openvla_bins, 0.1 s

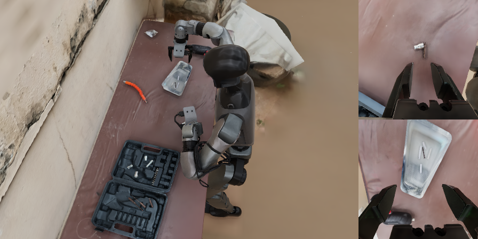R 5 -293 1403, -2 69 72, -99 -11 9, 81. L 40 34 1270, -12 -4 99, 98 -14 11, 30. Camera 1119, 1 -56 -83

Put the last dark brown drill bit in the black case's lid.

128 128 128 128 128 128 254 129 129 128 128 128 128 91
